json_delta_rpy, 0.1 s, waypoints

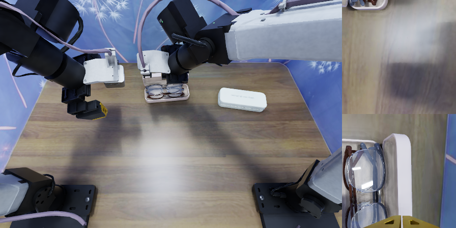R 341 28 122, 43 42 -80, 86 8 51, 0. L 240 185 155, 22 -27 -94, -97 -14 -19, 93. Camera -14 12 498, 48 -1 -87, -1 -100 0

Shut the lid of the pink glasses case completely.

{"right": {"position": {"x": 29.4, "y": -1.5, "z": -14.2}, "rotation": {"roll": -1.1, "pitch": 1.7, "yaw": 0.6}}, "left": {"position": {"x": -0.1, "y": 0.0, "z": -0.8}, "rotation": {"roll": -0.1, "pitch": 0.1, "yaw": 0.1}, "grip": 1.00}}
